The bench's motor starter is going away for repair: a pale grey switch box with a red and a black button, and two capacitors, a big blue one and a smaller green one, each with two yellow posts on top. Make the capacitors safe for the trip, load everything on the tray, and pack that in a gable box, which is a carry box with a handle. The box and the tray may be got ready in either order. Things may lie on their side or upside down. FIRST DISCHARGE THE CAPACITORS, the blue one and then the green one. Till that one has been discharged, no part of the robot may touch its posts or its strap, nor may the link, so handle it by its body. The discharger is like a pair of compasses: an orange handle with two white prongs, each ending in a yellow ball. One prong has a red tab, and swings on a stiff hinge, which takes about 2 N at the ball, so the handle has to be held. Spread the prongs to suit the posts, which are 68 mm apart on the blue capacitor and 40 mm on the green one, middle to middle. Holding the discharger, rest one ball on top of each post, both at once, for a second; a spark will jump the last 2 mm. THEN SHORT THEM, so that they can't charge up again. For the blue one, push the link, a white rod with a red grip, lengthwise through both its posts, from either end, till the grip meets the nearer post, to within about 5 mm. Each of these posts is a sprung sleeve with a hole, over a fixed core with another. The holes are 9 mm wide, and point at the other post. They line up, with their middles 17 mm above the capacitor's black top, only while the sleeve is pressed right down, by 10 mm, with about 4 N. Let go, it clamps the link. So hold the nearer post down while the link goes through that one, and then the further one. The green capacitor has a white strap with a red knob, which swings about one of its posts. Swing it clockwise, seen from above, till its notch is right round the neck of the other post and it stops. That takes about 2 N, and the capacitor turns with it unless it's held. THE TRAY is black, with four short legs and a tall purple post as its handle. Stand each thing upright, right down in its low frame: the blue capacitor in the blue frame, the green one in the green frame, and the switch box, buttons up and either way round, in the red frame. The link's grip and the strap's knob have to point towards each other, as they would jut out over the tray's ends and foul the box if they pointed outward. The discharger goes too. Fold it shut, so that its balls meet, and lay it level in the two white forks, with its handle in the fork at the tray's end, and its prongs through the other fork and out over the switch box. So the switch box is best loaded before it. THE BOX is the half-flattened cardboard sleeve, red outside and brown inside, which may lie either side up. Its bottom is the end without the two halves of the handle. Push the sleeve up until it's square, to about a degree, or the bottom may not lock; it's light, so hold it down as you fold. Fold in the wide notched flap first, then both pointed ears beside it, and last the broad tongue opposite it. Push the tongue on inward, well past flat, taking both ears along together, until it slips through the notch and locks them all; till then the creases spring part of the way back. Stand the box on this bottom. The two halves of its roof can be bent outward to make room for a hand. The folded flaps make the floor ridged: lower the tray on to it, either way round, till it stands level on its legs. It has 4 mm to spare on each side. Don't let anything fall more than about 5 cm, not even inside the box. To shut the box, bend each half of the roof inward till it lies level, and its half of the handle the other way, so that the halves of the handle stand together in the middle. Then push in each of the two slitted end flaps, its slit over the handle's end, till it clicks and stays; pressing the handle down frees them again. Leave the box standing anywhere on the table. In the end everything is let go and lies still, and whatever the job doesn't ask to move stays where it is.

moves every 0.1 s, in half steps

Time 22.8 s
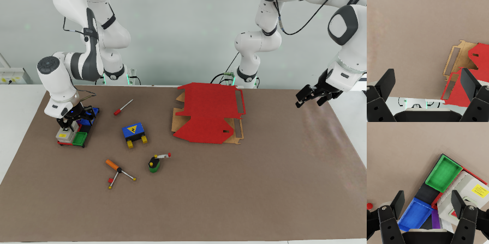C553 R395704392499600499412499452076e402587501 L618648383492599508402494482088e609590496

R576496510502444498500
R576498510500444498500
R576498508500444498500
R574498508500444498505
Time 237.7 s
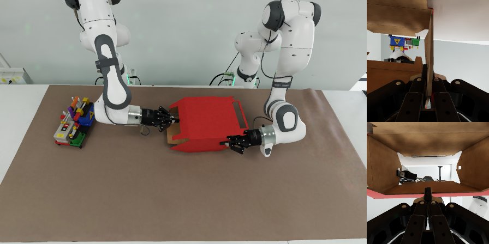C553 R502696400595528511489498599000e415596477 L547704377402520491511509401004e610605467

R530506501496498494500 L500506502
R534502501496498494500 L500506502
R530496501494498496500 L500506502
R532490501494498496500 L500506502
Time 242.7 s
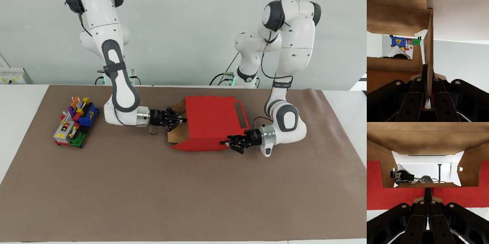C553 R511698403596525511489500599000e417597475 L547704377402520492510508401004e610605467

R508496522 L498506504494498498496
R508496522 L498506504494498498496
R506496522 L498506504494498498496
R506498520 L498506504494498498496
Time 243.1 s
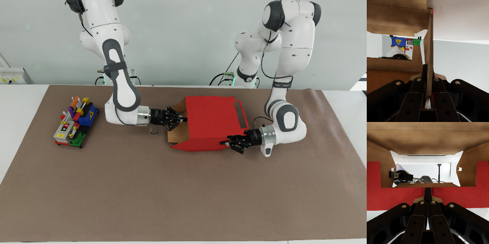C553 R511698404596525511488500599000e417597475 L547704377402520492510508401004e610605467

R502498516 L496506504
R502498510 L496506504
R502498508 L496506504
R502498506 L496506504
R502498506 L496506504
R502498506 L496506504
R502498506 L496506504
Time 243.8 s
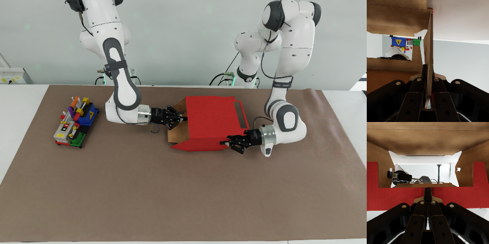C553 R512698405596525511488500599000e417596476 L547704377402520492510508401004e610605467

R500498506 L496506504
R500498504 L496506504
L496506504
L496506504
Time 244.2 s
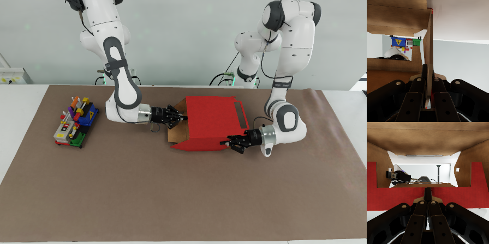C553 R512698406596526511488500599000e417596477 L547704377402520492510508401004e610605467

L496506504
L496506504
R504504498 L496506504
R508508498 L496506504
R512512498 L496506504
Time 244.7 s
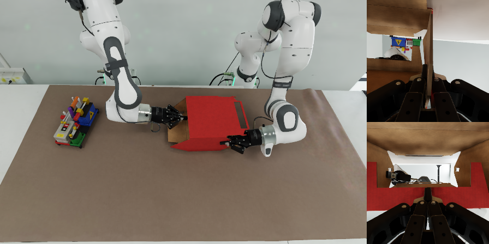C553 R512698406596526511488500599000e417596477 L547704377402520492510508401004e610605467

R514516498 L496506504
R512518498 L496506504
R510518498 L496506504
R488516518500500502500 L496506504
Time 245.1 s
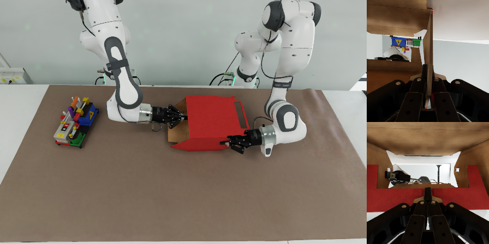C553 R513698407596526511488500599000e417596477 L547704377402520492510508401004e610605467

R463516535500504504500 L496506504
R447512549500506506500 L496506504
R431504561500508508500 L496506504
R419498564500510508500 L496506504
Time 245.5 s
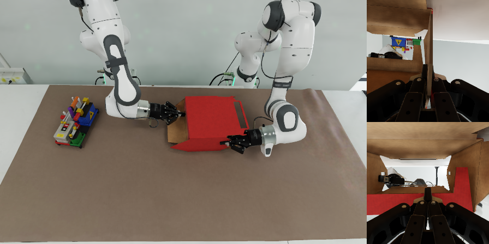C553 R508700414596528511489499599000e416594482 L547704377402520492510508401004e610605467

R417496562498510508500 L496506504
R429496571498510506500 L496506504
R442498579498508506500 L496506504
R454498579500506504500 L496506504
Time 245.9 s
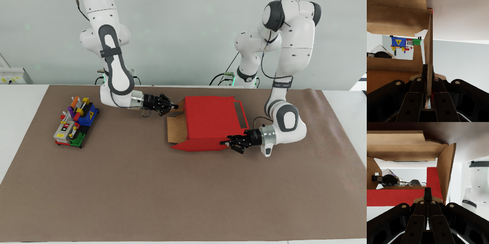C553 R500700426595529508492499600000e411589493 L547704377402520492510508401004e610605467

R466500583500504504500 L496506504
R476502586 L496506504
R483502562 L496506504
R489508542 L496506504
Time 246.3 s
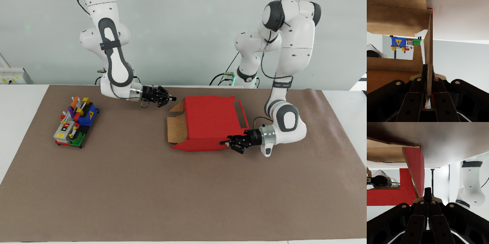C553 R498700438595530508492499600000e409587502 L547704377402520492510508401004e610605467

R492514522 L496506504
R500530506 L496506504
R504542496 L496506504
R506546490 L496506504
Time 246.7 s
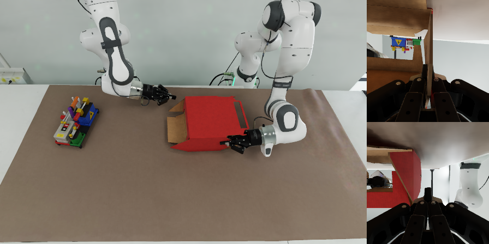C553 R498702441595530506493500600000e409587503 L547704377402520492510508401004e610605467

R508548486 L496506504
R510548482 L496506504
R510544480 L496506504
R513540476 L496506504
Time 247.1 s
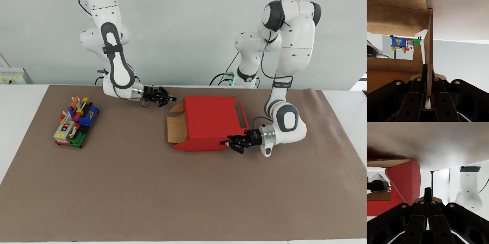C553 R498707442595530506494500600000e410587499 L547704377402520492510508401004e610605467

R513536474 L496506504
R515534474 L496506502
R515534474 L496506504
R513530476 L496506502
